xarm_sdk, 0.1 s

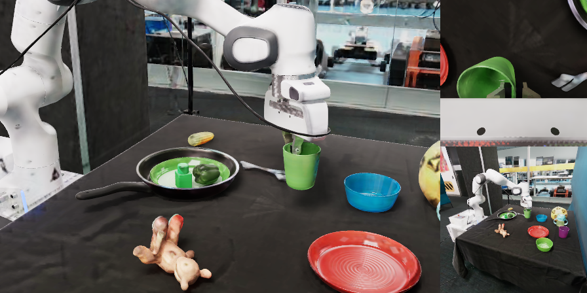R 663 23 131, 8 -7 -99, -70 71 -11, 5. Camera 913 -956 528, -36 86 -37, 92 39 0
arm.set_servo_cartesian([663.4, 22.8, 130.5, -173.8, 0.2, -135.4])
arm.set_gripper_position(57)

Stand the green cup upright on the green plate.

arm.set_servo_cartesian([659.7, 24.3, 137.7, -175.4, 0.2, -134.9])
arm.set_gripper_position(0)
